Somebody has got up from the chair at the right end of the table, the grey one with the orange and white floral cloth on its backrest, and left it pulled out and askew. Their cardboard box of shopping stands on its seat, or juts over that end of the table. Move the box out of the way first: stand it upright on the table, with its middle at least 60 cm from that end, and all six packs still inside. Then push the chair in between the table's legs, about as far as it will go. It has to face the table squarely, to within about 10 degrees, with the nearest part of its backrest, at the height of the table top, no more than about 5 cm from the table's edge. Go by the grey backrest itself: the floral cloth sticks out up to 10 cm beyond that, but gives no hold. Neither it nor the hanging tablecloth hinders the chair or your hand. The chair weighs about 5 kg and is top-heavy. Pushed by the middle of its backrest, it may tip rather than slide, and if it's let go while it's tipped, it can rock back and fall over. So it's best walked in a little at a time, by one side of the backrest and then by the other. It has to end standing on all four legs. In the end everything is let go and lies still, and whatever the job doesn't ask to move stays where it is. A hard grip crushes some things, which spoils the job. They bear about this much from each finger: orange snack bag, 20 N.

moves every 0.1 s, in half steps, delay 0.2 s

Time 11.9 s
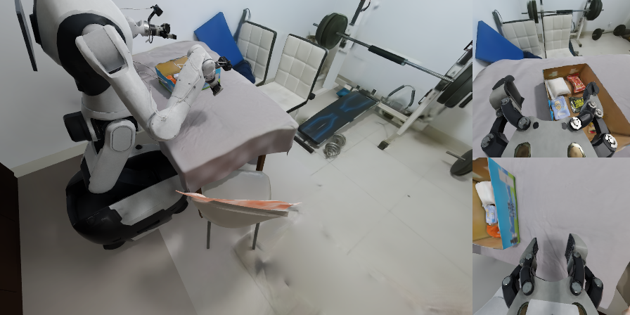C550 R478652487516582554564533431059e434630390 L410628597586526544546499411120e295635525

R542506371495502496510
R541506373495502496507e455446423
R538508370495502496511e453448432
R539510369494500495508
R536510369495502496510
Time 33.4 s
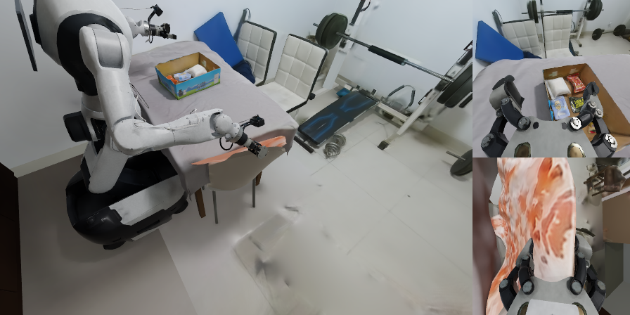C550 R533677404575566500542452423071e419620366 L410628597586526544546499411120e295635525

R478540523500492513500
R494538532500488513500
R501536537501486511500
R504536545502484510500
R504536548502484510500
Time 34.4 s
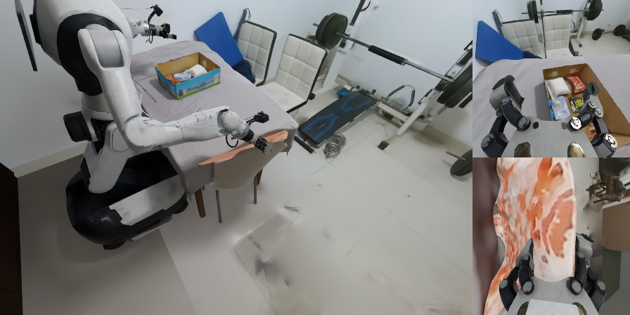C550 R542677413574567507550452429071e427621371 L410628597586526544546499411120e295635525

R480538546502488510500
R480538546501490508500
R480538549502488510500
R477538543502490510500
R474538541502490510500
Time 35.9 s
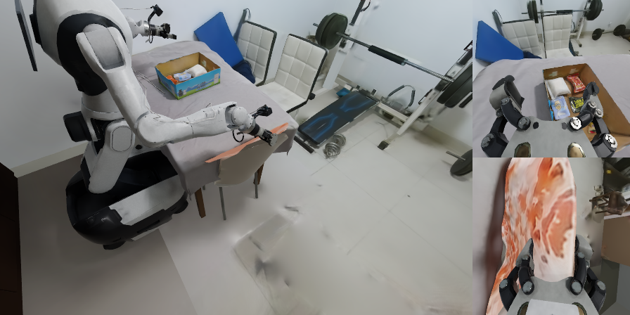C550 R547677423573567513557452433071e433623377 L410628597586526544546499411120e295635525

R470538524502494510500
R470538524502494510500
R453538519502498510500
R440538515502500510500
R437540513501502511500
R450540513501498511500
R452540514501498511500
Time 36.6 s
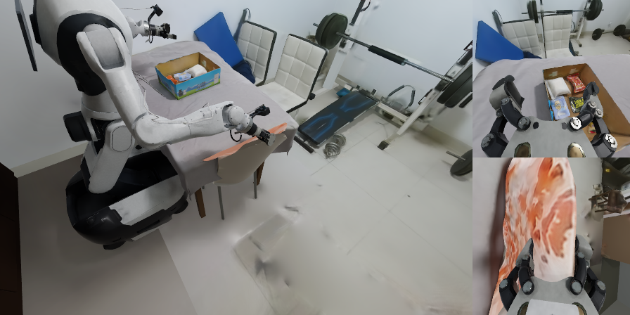C550 R544677423574567512555451432071e431623376 L410628597586526544546499411120e295635525

R452540514501498511500
R450540513501498511500
R450540513501498511500
R449542512501500511500
R447544513500500513500
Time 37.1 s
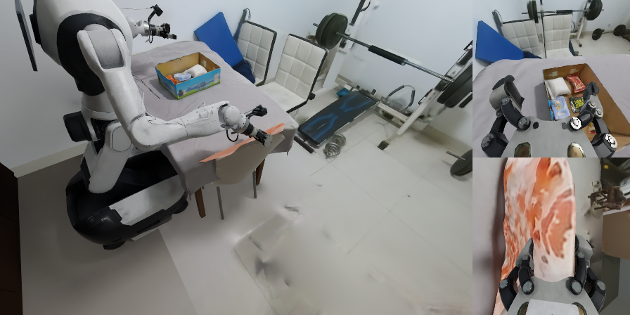C550 R540677422574566510553451430071e428623374 L410628597586526544546499411120e295635525

R450544516501496514500
R456546518503494513500
R459546521503494513500
R459548521501496514500
R459548521501496514500
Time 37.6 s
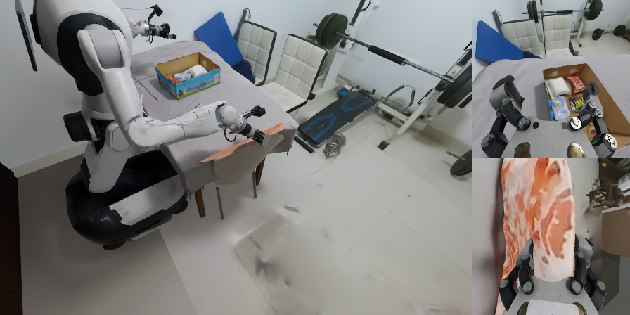C550 R538676420575565508551451429071e426623372 L410628597586526544546499411120e295635525

R459546521501496514500
R459546521501496514500
R459546521501494514500
R461546522501494514500
R472540515502494517509
R484532507502492517500
R494524501502492517514
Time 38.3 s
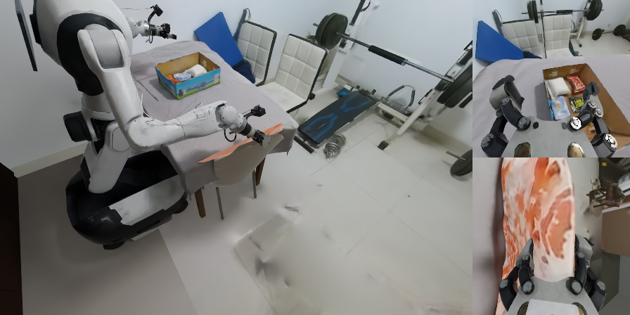C550 R538676420574566508551451429072e427623372 L410628597586526544546499411120e295635525

R502514494501494514500
R509502486501496511500
R515490482499496507495
R503466481499500504510
R487446481499502502512
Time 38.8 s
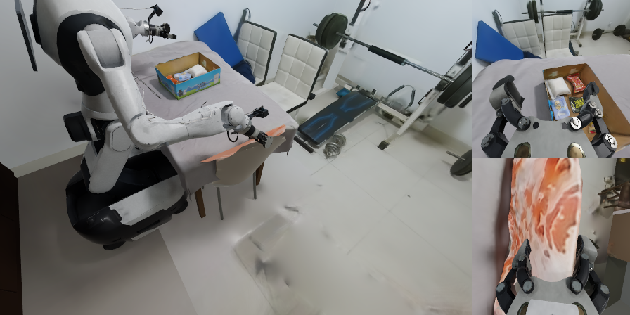C550 R539678420566574515562459433084e429620371 L410628597586526544546499411120e295635525

R469428487500500497530
R456422487500502497523
R451418496498502499516
R449416505498500499505
R458428510
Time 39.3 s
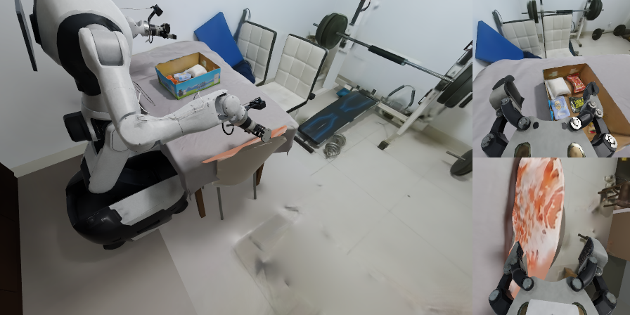C550 R532663417565575514562459433116e426615366 L410628597586526544546499411120e295635525

R468440510
R483468504
R498488499
R502500494
R504498495
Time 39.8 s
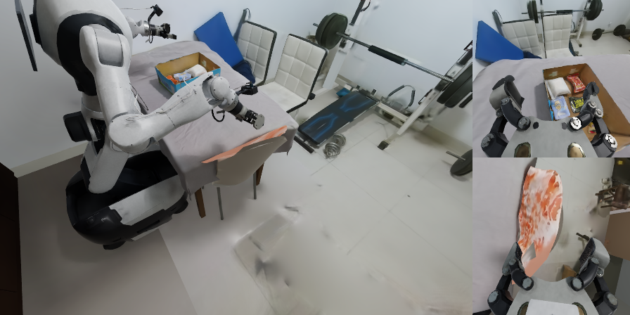C550 R523649420565575514562458434119e422613363 L410628597586526544546499411120e295635525

R504498495
R503498497
R503498497
hold
hold
hold
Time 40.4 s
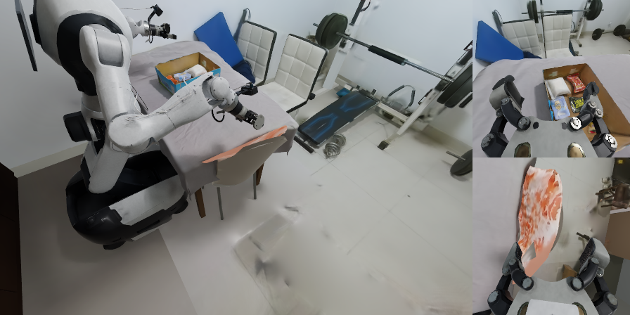C550 R523649420565574514562458433119e422614363 L410628597586526544546499411120e295635525

hold
hold
hold
hold
hold
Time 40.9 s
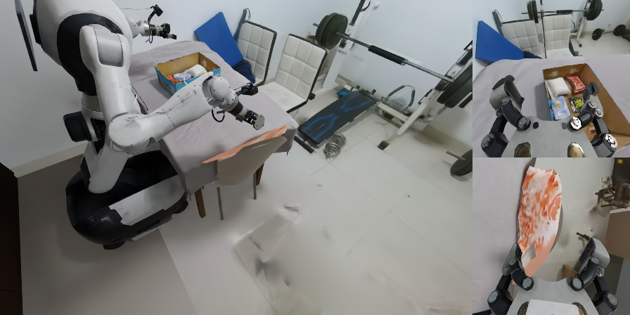C550 R523649420565574514561458433119e422614363 L410628597586526544546499411120e295635525

hold
hold
hold
hold
hold
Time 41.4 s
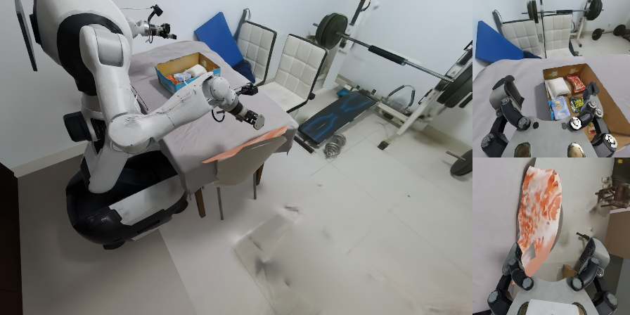C550 R523649420565574514561458433119e422614363 L410628597586526544546499411120e295635525

done
